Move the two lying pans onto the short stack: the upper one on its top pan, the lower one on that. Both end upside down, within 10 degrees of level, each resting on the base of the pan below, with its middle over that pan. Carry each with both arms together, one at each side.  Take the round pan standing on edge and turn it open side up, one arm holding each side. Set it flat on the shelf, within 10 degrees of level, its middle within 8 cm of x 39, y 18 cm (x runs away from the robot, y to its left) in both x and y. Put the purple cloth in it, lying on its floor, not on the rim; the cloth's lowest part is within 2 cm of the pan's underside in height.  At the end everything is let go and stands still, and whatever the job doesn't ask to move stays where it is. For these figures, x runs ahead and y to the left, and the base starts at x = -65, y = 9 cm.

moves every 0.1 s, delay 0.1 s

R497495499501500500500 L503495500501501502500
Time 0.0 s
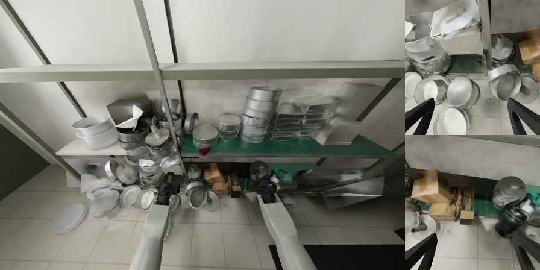C537 R584687363508560580599486501089e576659210 L441692362492564577599514498089e448659211 E500536

R498488500502500500500 L506491499501503504500
R494481499504500501500 L510483498501505507500
R491476499505500501500 L513479497501506509500
R487469497506500501500 L515473497502507512500
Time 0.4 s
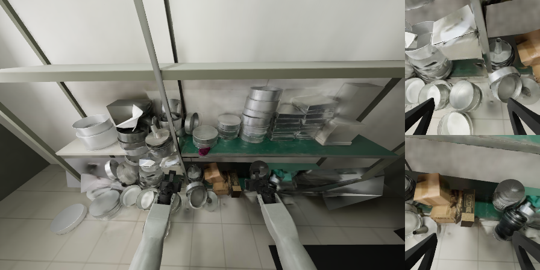C537 R582681363507556582599486501089e575659209 L445685362492561579597521493089e445658211 E500536

R483464496507500502500 L517467497503508515500
R481460496508500502500 L520463497503510516500
R481460496508500502500 L519461497504510516500
R481460496508500502500 L517461498504510517500
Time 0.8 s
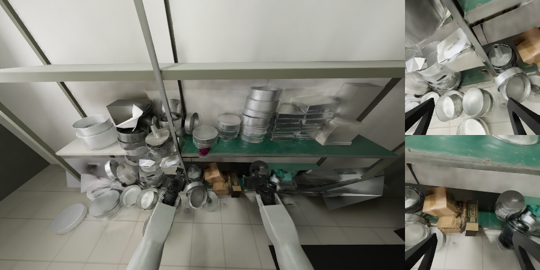C537 R574667361505548588599489500089e571659206 L454671360490555583589541483089e436657211 E500536

R482460496508501502500 L517459499504510517500
R482460496508501502500 L519458500504510516500e474492515
R481459496508500502500 L518457500504509516500e476492517
R482459495508500502500 L520458500504509516500
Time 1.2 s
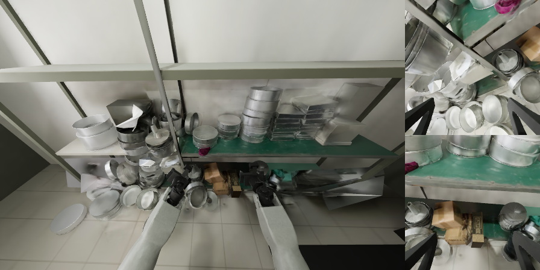C537 R566652360503539592600493500089e566659204 L462654359489548587575562475089e426654215 E500536

R483460495508500502500 L523459500504510515500
R482460495508500502500e499500499 L519458500504509515500
R482460496508500502500e501500501 L520459499504509515500e504500514
R483459496508500502500 L524459499504509515500
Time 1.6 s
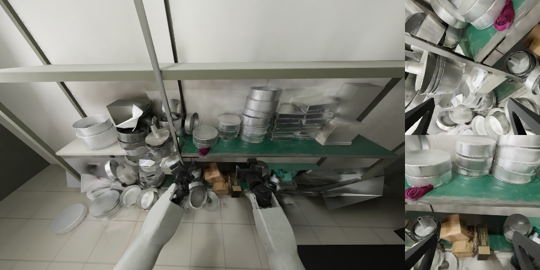C537 R556637357501529596600496500089e562659203 L470638359492541591554578469089e423653222 E500536

R485458497508501501500 L526459499504510515500
R484459497509500502500 L522458500504510515500
R481458497509499502500e501500508 L515457502505508515500e482487531
R487464498507500502500e505501509 L512462503505507513500e491491525
